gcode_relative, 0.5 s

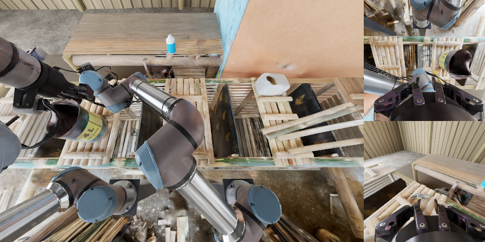R 610 468 159, 58 41 -70, 57 -82 -1, 41. L 335 325 391, 26 0 -97, 1 100 0, 40. Camera 82 -8 760, 41 0 -91, 0 -100 -1

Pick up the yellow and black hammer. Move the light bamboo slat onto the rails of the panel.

T1 G91 G1 X0.3 Y0.0 Z0.2 A0.0 B0.0 C0.0 S41.6
T2 G91 G1 X0.0 Y0.0 Z0.0 A0.0 B0.0 C0.0 S40.0
